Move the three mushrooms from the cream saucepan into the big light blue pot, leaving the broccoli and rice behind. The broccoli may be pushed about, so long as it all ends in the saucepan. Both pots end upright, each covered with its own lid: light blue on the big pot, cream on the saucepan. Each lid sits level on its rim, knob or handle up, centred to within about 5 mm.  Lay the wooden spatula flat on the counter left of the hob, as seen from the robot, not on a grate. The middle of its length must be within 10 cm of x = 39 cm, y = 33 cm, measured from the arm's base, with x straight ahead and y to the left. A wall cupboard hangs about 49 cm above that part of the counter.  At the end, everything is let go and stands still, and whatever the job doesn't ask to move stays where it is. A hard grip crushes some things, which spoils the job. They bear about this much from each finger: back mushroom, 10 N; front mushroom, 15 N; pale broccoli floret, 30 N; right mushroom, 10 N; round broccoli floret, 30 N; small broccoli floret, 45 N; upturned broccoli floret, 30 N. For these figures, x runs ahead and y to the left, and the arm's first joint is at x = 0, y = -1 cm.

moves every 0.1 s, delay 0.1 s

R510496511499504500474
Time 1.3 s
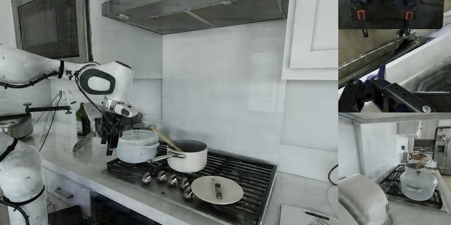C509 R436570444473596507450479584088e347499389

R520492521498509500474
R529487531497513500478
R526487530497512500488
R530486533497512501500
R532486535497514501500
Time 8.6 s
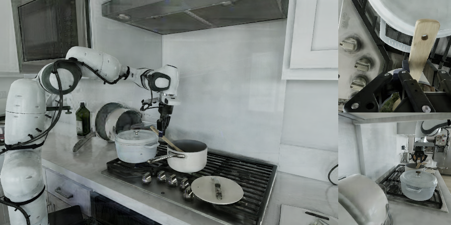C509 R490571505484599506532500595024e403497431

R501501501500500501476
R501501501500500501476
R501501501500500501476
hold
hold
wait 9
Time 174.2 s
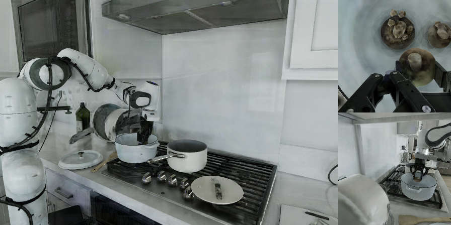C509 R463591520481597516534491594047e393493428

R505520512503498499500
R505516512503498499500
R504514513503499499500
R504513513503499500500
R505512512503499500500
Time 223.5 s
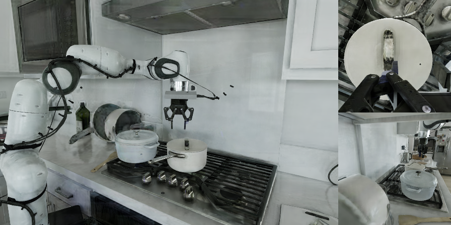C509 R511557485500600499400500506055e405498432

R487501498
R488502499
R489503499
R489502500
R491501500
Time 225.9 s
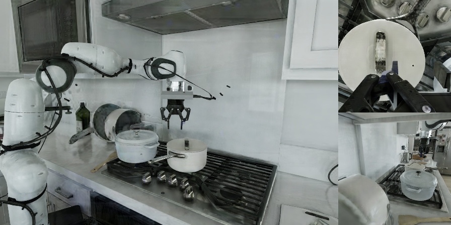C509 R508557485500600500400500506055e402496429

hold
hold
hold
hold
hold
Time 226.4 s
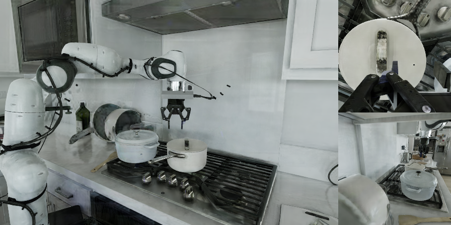C509 R508557485500600500400500506055e402496430

hold
hold
hold
hold
hold
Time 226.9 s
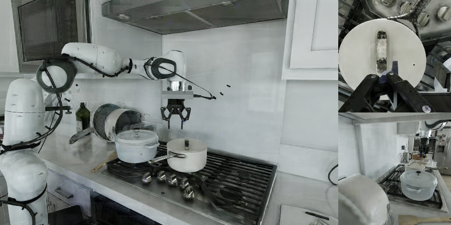C509 R508557485500600500400500506055e402496430

hold
hold
hold
hold
hold
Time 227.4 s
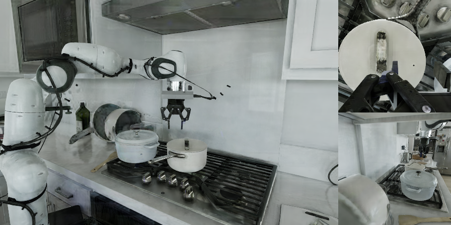C509 R508557485499600500400500506055e402496430

done
